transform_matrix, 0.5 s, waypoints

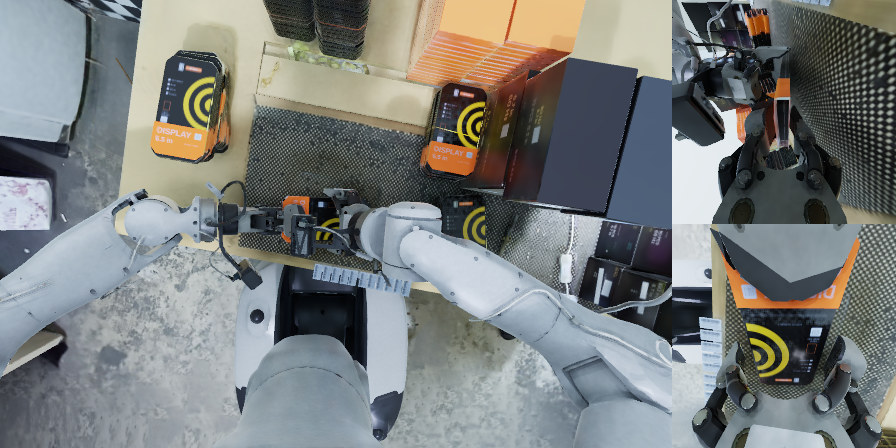R 290 -23 28, 3 48 -88, 100 -2 2, 113. L 292 40 62, -2 -94 -35, 2 35 -94, 14. Camera 358 -30 717, -11 0 -99, 2 -100 0
right matrix: 0.006 1.000 0.027 0.290 0.877 -0.018 0.480 -0.023 0.480 0.021 -0.877 0.028; gripper: 0.113
left matrix: -1.000 0.018 -0.015 0.292 0.020 0.352 -0.936 0.040 -0.011 -0.936 -0.352 0.062; gripper: 0.014

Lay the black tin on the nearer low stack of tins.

right matrix: 0.008 1.000 0.018 0.289 0.931 -0.014 0.366 -0.021 0.366 0.014 -0.930 0.026; gripper: 0.075
left matrix: -1.000 0.017 -0.015 0.292 0.020 0.352 -0.936 0.040 -0.011 -0.936 -0.352 0.062; gripper: 0.010
